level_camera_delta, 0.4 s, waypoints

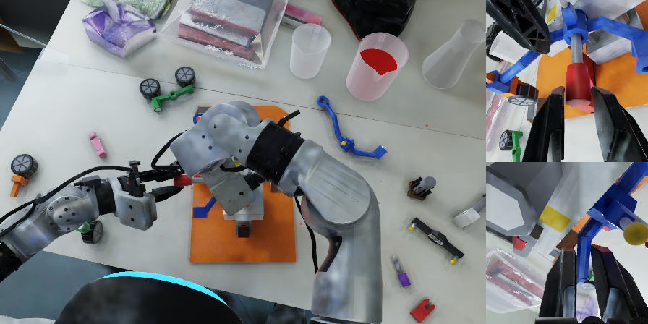R -51 561 233, 0 95 33, -84 18 -52, 10. L -112 579 201, 84 39 37, 0 69 -73, 18. Camera 682, 0 93 37, 100 0 0

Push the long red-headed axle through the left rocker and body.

R500500500500500500490 L515500499501501500486
